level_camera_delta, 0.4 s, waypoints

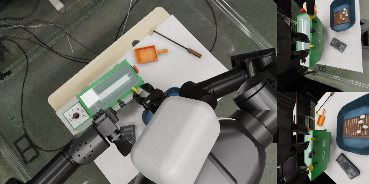R 0 1011 200, -47 76 46, -72 -2 -70, 30. L -139 1007 95, -17 96 22, -78 1 -62, 29. Camera 1222, 0 98 19, 100 0 0

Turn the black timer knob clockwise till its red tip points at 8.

R587467568468528483501 L466491503492451473501
